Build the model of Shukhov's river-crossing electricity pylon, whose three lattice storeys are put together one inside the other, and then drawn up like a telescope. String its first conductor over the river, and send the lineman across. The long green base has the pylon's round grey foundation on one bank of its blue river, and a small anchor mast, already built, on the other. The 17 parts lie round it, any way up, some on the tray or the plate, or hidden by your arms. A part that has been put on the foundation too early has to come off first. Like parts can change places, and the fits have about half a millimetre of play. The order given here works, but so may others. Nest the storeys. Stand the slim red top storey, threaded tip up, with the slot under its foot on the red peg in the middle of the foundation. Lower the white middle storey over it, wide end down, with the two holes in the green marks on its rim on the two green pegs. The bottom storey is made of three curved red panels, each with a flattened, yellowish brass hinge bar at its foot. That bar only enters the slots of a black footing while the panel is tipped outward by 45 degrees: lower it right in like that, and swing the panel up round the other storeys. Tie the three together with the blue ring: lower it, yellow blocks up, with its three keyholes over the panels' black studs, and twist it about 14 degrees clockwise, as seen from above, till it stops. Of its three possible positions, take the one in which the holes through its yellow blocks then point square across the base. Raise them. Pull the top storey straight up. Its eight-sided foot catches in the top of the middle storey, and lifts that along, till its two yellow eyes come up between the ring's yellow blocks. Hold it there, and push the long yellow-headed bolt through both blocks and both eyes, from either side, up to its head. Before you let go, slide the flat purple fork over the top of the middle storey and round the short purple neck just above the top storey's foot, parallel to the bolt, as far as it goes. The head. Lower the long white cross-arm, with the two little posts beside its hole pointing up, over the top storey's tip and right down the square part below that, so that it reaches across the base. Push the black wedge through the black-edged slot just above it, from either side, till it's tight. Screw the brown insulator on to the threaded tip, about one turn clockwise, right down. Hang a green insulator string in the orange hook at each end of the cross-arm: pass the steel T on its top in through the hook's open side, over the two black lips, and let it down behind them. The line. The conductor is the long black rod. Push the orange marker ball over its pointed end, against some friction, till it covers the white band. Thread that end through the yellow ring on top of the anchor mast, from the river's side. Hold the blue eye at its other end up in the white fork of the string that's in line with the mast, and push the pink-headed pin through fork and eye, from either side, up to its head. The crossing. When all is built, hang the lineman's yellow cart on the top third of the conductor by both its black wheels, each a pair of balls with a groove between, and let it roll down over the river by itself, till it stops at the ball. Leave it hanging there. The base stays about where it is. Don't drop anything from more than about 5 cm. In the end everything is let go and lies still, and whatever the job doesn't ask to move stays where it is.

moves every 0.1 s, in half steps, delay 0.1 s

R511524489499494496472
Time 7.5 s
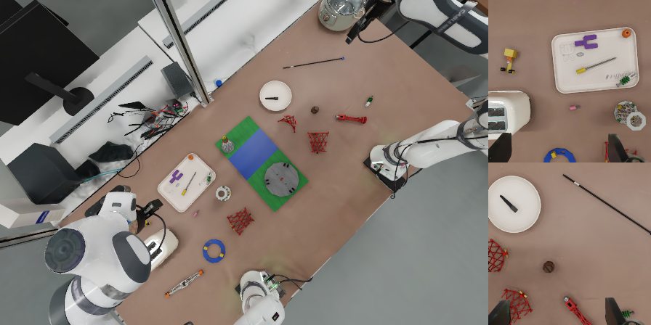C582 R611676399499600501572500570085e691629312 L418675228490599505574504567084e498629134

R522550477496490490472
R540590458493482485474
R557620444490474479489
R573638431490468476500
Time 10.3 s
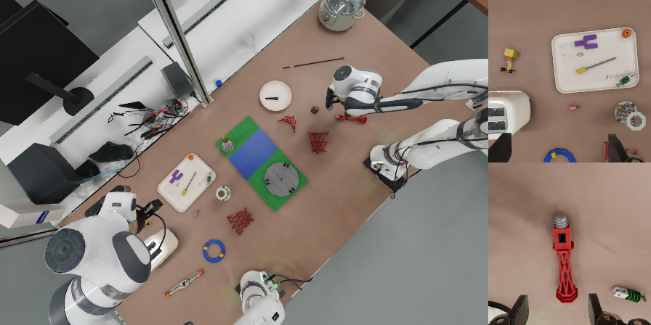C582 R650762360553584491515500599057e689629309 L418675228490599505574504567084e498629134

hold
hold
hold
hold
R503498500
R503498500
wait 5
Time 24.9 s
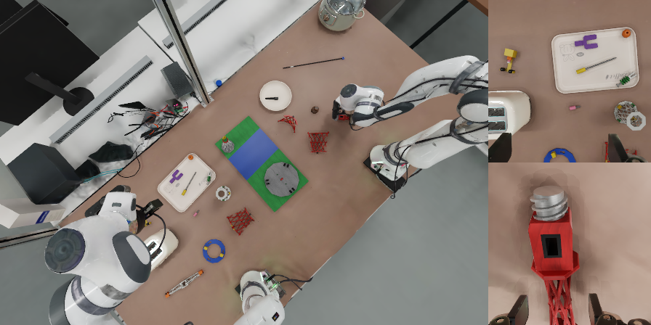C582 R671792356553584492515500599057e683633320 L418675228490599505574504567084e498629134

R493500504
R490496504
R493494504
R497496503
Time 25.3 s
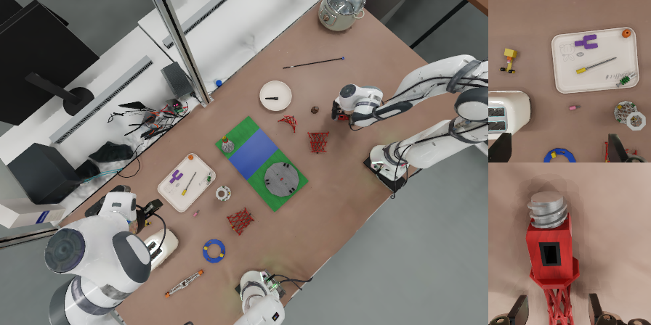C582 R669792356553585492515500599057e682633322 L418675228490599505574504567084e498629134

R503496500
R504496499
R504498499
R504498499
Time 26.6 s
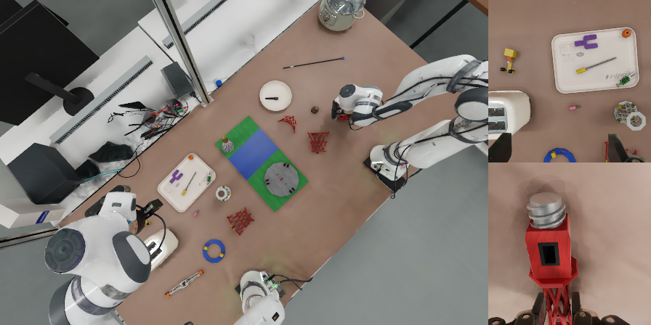C582 R670792356553584492515500599022e682633322 L418675228490599505574504567084e498629134

R500500500500500500478
R500500500500500500478
R500500500500500500478
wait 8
R499472499 L520508517504510499464
R499444499 L542516535508522500464
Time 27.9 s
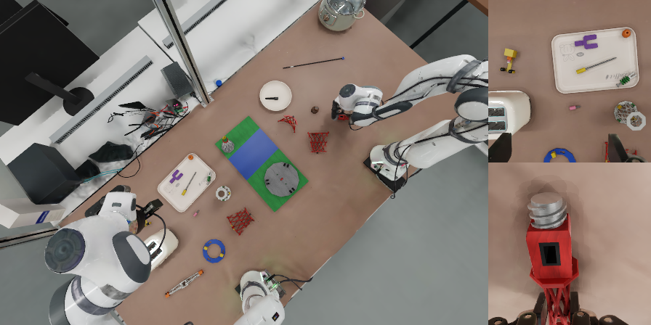C582 R670792357553584492515500599022e683633320 L418675228490599505574504567084e498629134

R479422493499498504490 L576528563516540498465
R459408485497496511490 L606538580523554497479
R423414470492490520490 L629542586527564495494
R398426456488484524490 L638544584528568497500
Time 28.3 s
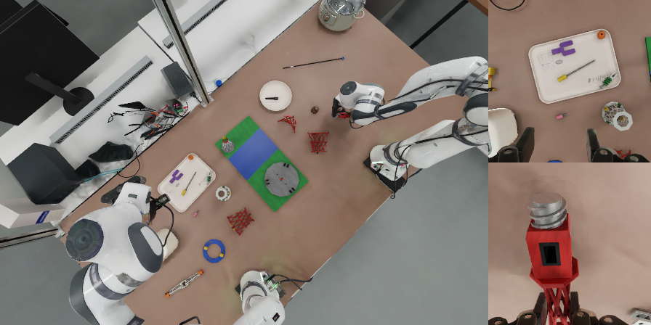C582 R666783357552585493514500599022e686631315 L429680241494599515588498548048e500629133

R369436445485480530490 L641544581530568498500
R349442437483476531490 L641544581530568498500
R339444436481474534490 L640544583530568498500
R334442436481472534490 L638544584531570497500
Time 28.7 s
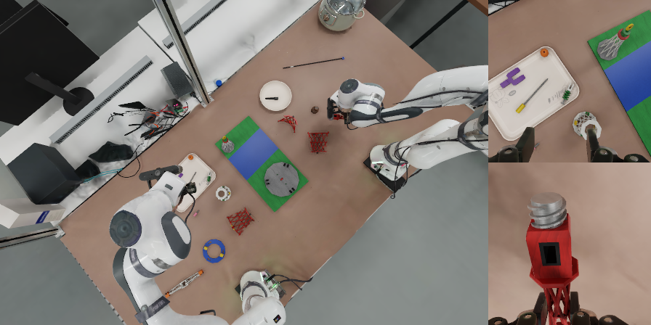C582 R645775350540592493504506600022e689628307 L450687256504596529599492514048e504628131

R334442439481472537490 L637542586531570497500
R334442439481470537490 L633542587531570497500
R334442439482470538490 L630544593530568498500
R329444440481470540490 L629546600530568498500
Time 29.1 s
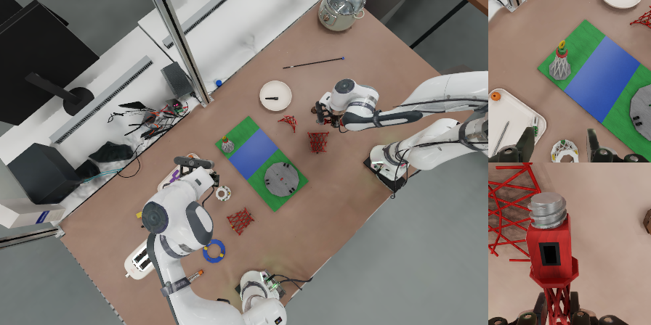C582 R624768343527596491491511599022e689628304 L468693267516591538598490481048e505628133

R327446440482470541490 L627548607528568497500
R325448442482470541490 L626550608530568495500
R322452442481470540490 L613542604527564495500
R320458442479470541490 L602534602527558495500
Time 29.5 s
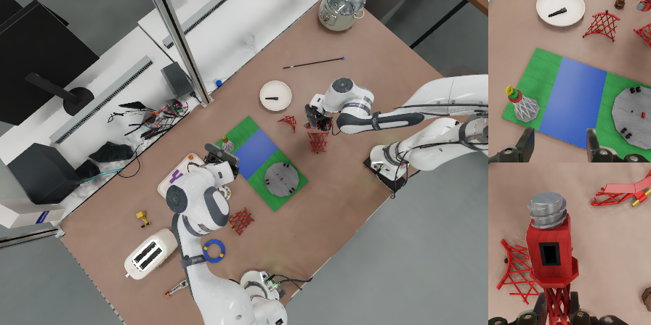C582 R598757333508599488472514595022e687628303 L491702282534585541583494444048e503630141

R317462442479470541490 L579520588523546497500
R314464445479470541490 L562512577520536497500
R314464445479472541490 L538502556514522497500
R312462443481472543490 L519494538510512496500
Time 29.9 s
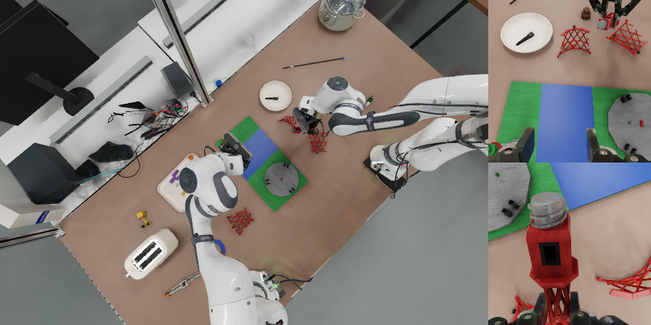C582 R577751326493598482458514590022e683630305 L501706290542581540570498429048e501633149

R310460443481472543490 L509488525507506496500
R310458443481472543490 L505486518506504497500
R310458443481472543490 L504488513506504497500
R308458445481474546490 L504490513506504497500
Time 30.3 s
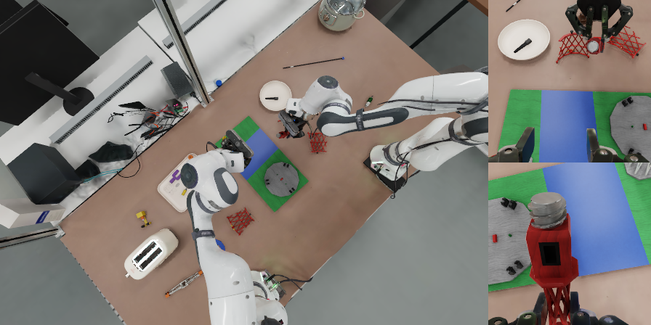C582 R549743317475593472443509581022e673634310 L502706293544580540568500427048e500634152

R321462449481476543490 L504494510
R331466453484480540490 L503498508
R359474461485484533490 L501500504
R381480468486488528490
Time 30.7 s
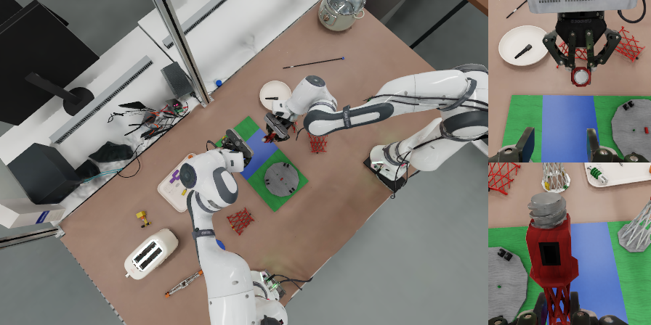C582 R528737310463585463433503574022e664640315 L503705294545579541567500426048e500634152

R418490479489492520490
R445496488492494514490
R465500493494496509490
R476500493496498507490
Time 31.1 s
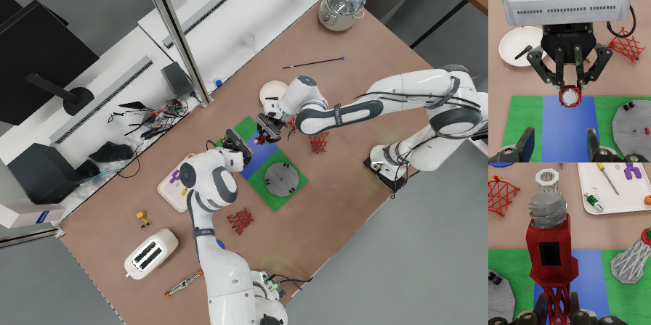C582 R520735309459582460431501572022e659644317 L503705295545579541567500426048e500635152

R480500492496498507490
R481500490496498507490
R482502493497498506490
R486504497
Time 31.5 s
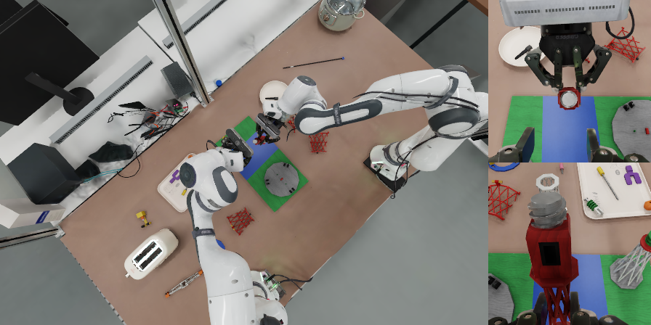C582 R519735307458581458430501572022e658644318 L503705295545579541567500426048e500635152

R490504502
R496502504
R499500504
R503498503
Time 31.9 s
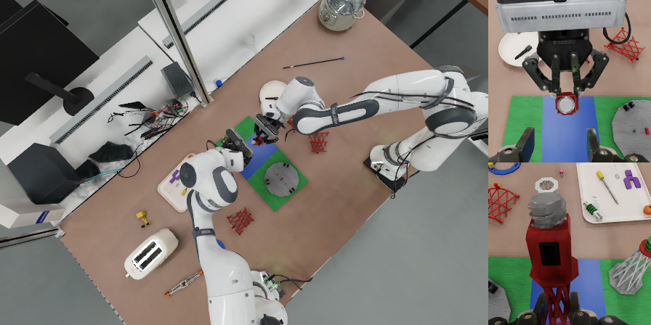C582 R517736308457580458430500572022e657645318 L503705295545579541567500426048e500635152

hold
R504498499
R504498499
R504498501
R504498501
R504498501
R504498501
R503498500
R503498500
R503498500
R503498500
R504498499
R504500499
R504500499
R506502500
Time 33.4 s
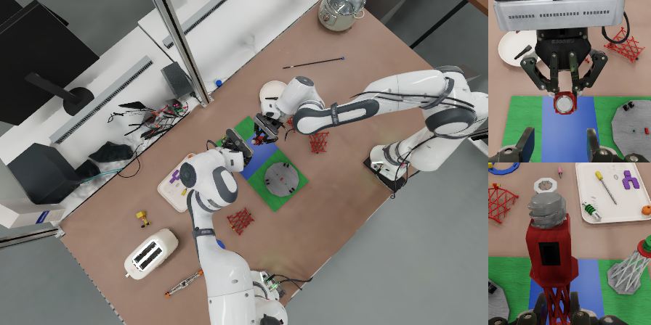C582 R517735308457580458430500572022e657645318 L503705294545579541567500426048e500635153

R506502500
R506502500
R506502500 L514512511
R506502500 L530524524500498503500
R506502500 L543538536
R506502500 L544548543
L536552546499494504500
L522552544499494504500
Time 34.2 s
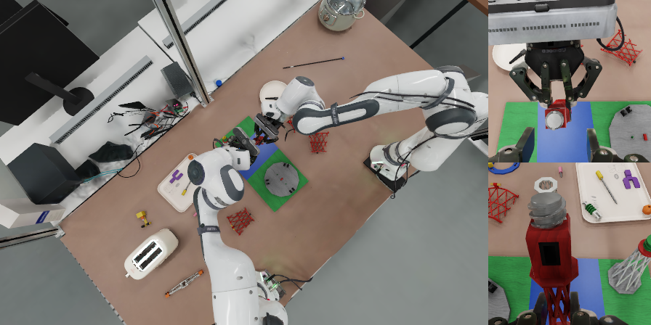C582 R517735308457580458430500572022e658645318 L510708297546579541566500425048e501635154

L512548539499494504500
L505542535500496506500
L501534534500496506500
L500530531500496506500
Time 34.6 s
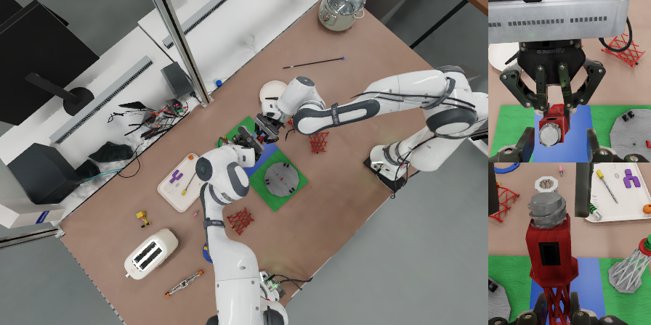C582 R518735308457580458430500572022e658645318 L513713299546579541566500425048e501637157

L500528531500496506500
L500528531500496506500
L502530533500496506500
L499528533500496506500
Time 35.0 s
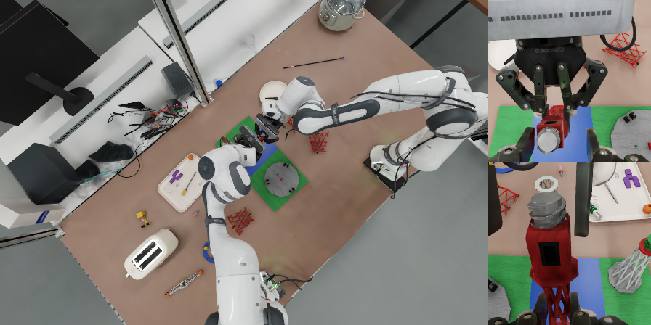C582 R518735308457580458430500572022e658645318 L514715300546579541567500425048e501637158

L498524531500496506500
L495518528500496506500
L493514527500496506500
L493512527500496506500
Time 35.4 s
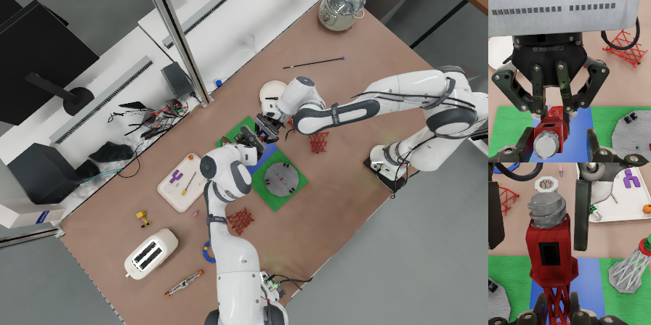C582 R518735308457580458430500572022e658645318 L515717301545579541567500426048e501638159

L496512524
L499510518
L497506511
L499502504
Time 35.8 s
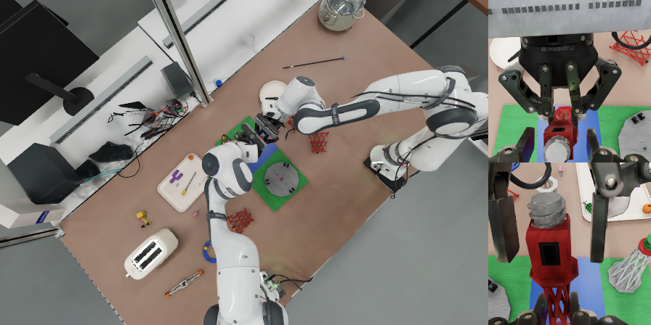C582 R518735308457580458430500572022e658645318 L514718304543580541568501426048e501639161

hold
L500496494
L500496494
L500498494
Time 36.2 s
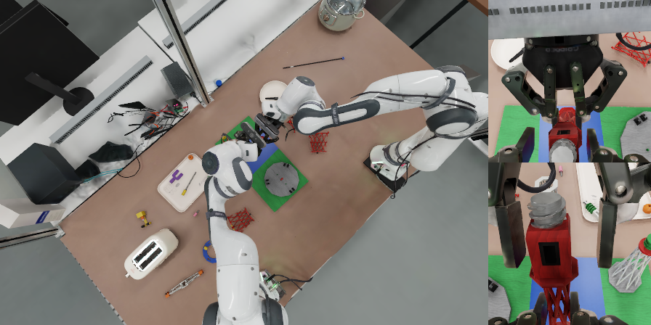C582 R518735308457580458430500572022e658645318 L514718305543580542568502427048e500640162

L500498494
L500498494
L500498494
L500498494
L500498494
L500498494
L500498494
L501498493
L501498493
L501500493
L501502493
L501504493
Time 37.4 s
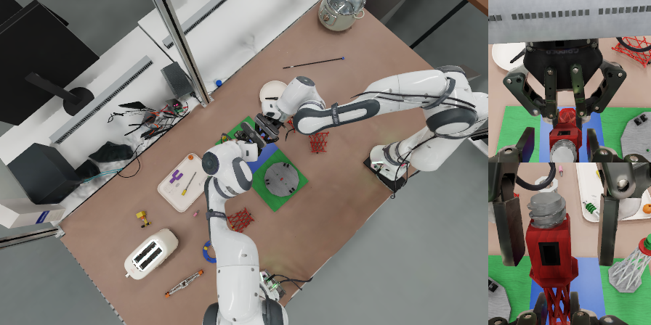C582 R518735308457580458430500572022e658645318 L514718305543580542568502427048e500640162

L500504494
L500502494
hold
hold
